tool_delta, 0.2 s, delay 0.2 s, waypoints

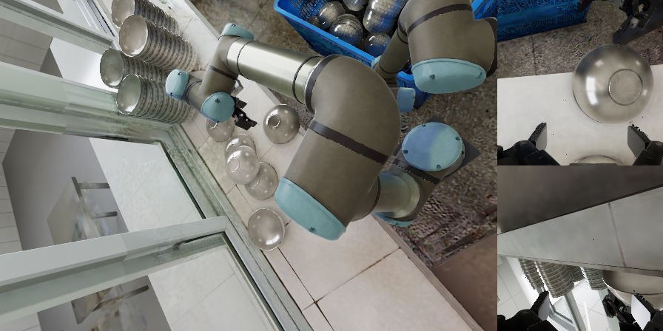R -363 902 281, -97 -22 12, -5 -31 -95, 88. L -526 780 218, 7 99 -8, 57 -11 -82, 88. Camera 879, -56 83 5, 83 56 0

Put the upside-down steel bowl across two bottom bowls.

R476512498499537606499 L474558521511499505500
